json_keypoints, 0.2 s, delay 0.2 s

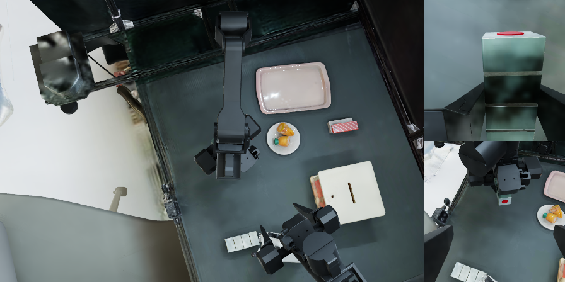R -89 -112 328, -20 73 -66, 97 24 -2, 86. L -130 110 112, 0 1 -100, -93 -37 -1, 33. Camera -243 -93 1324, 7 19 -98, 95 -32 0
{"right": {"points": [-65.2, -199.0, 407.0, -140.3, -124.6, 329.4, -37.6, -98.8, 327.1]}, "left": {"points": [-130.4, 109.0, 231.6, -154.7, 100.4, 111.4, -105.4, 119.9, 111.8]}}

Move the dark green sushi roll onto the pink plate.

{"right": {"points": [-65.2, -199.0, 407.0, -140.3, -124.5, 329.4, -37.6, -98.8, 327.1]}, "left": {"points": [20.1, 135.6, 222.4, 4.3, 120.0, 102.3, 35.6, 153.4, 102.6]}}
